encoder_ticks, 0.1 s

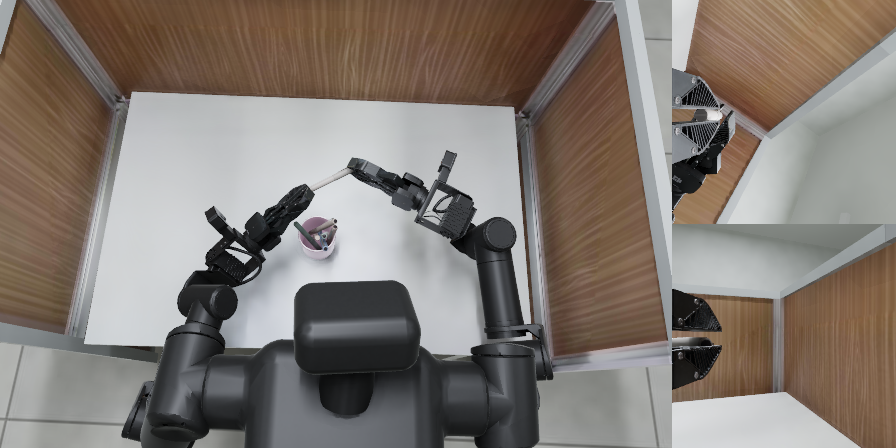R joints -10 -20 6 -92 -118 56 -8, 478 -9 236, 44 90 0, 0 -1 -100, 14. L joints 18 21 -6 -110 55 7 -42, 415 94 232, 64 -71 28, -70 -41 58, 12. Camera 8 14 1267, 31 1 -95, 4 -100 0
1935,1819,2113,1003,704,2686,1954,14,2252,2289,1983,800,2670,2127,1570,12

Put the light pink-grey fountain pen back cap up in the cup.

1935,1819,2113,1002,704,2685,1953,1,2250,2294,1977,806,2670,2116,1567,36
